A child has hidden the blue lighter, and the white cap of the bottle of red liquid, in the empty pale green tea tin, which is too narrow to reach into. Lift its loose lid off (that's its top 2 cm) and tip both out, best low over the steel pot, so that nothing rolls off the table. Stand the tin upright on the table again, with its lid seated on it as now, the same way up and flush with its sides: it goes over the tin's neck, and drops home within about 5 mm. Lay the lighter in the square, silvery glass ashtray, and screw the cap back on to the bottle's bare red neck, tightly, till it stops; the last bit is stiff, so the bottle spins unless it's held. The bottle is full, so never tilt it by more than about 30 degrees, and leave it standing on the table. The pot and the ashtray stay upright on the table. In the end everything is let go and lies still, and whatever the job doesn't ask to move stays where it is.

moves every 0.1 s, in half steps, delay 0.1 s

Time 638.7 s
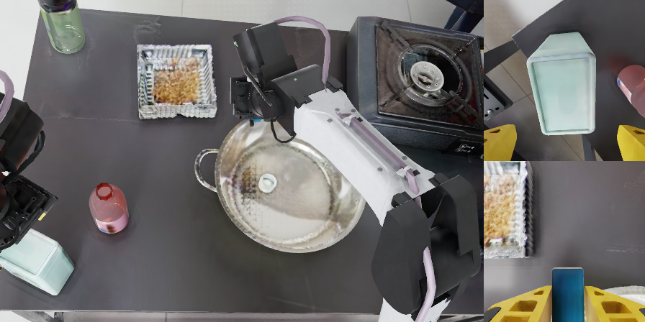C564 R530690370494584554599499511020 L450676298500600500550500586072

R424464555516456504500
R418466559518454506500
R421466554518456506500
R421472552516456506500
R417474555516454506500
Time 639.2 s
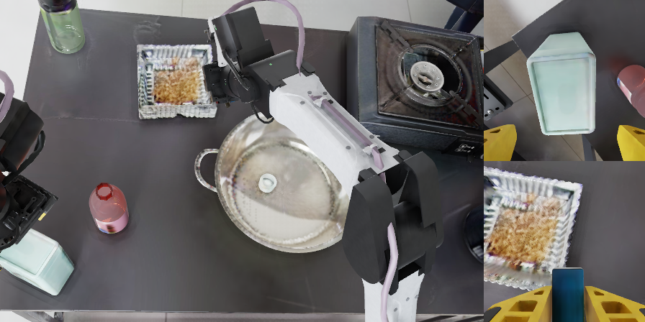C564 R518694380482582554594499534020 L450676298500600500550500586072

R421472554519456507500
R421480552519458507500
R425482547516460506500
R435476542516466506500
R447478533514474507500
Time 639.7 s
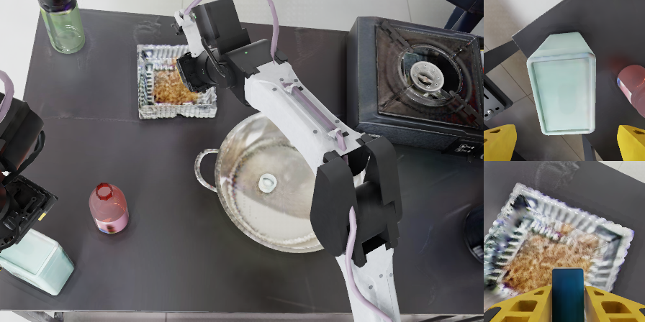C564 R505700389469579553585498553020 L450676298500600500550500586072

R457478526512482505500
R462476522510486506500
R470472518510488506500
R475470515508490506500
R479468516508492506500
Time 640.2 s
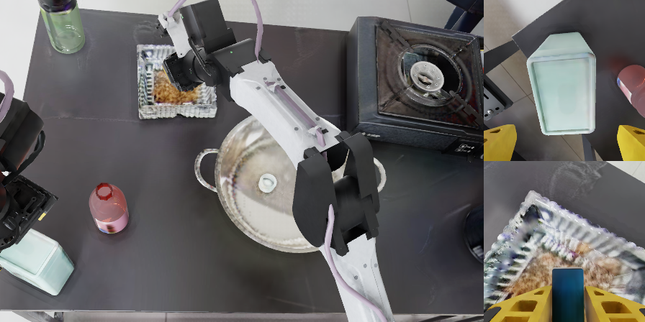C564 R500705392466579551582497558020 L450676298500600500550500586072

R479468516510492506500
R479470514508492506500
R477470514508494506500
R477466514510494508500
R481464513510494506500
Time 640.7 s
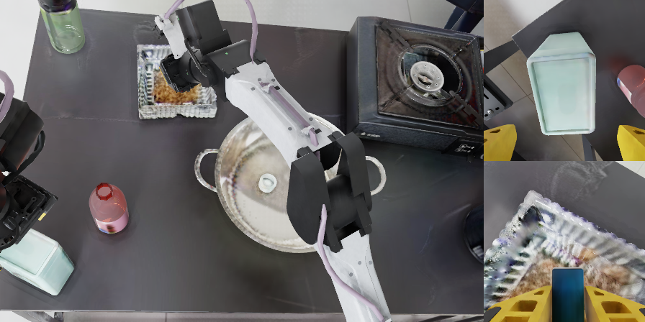C564 R499708393466579551581497558020 L450676298500600500550500586072

R483460513510494506500
R485460514508494506500
R487458514508494506500
R489456511508494506500
R489456511508494506500
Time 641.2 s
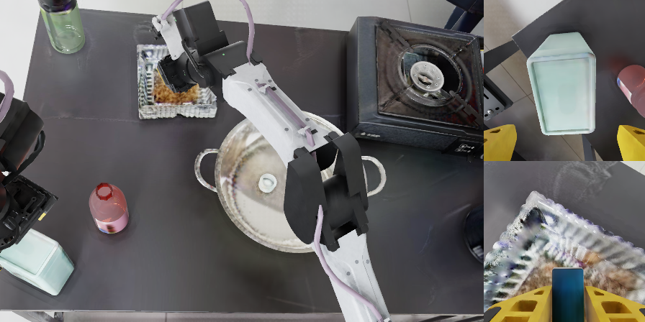C564 R498708393466579551581497558020 L450676298500600500550500586072

R490456509508494506500
R488456509508494506500
R490456509508496506500
R490456509508494506500
R490456509508494506500
R488456509508494506500
R490456509508494506500
R488456509508494506500
R500500500500500500500
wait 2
R498496501
R498490501
R498490501
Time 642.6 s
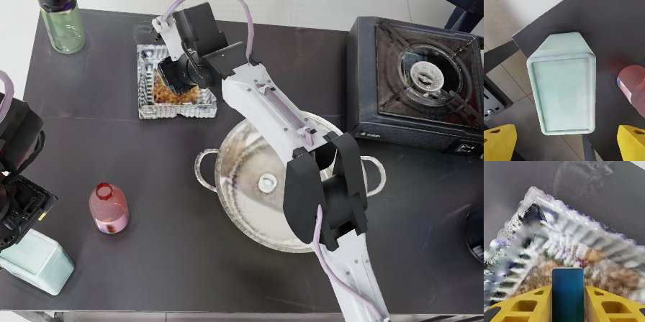C564 R498710393466579550581497558020 L450676298500600500550500586072

R498490501
R498490501
R498492501
R498496501
R500496500500500500500
R499490502
R499488502
R497486505
